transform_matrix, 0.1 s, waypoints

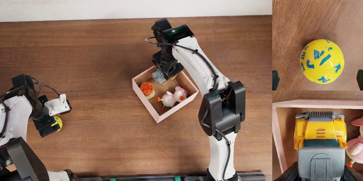R 408 -92 116, 5 4 -100, -84 -54 -6, 49. L 242 347 74, 1 1 -100, -88 -47 -1, 93. Camera 20 16 901, 37 0 -93, -3 -100 -1
right matrix: 0.544 -0.837 0.047 0.408 -0.839 -0.543 0.044 -0.092 -0.011 -0.063 -0.998 0.116; gripper: 0.049
left matrix: 0.467 -0.884 0.008 0.242 -0.884 -0.467 0.013 0.347 -0.007 -0.013 -1.000 0.074; gripper: 0.093

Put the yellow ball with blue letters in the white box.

right matrix: 0.531 -0.846 0.048 0.405 -0.847 -0.530 0.035 -0.092 -0.004 -0.059 -0.998 0.071; gripper: 0.037
left matrix: 0.463 -0.886 -0.011 0.238 -0.886 -0.463 0.002 0.346 -0.007 0.009 -1.000 0.038
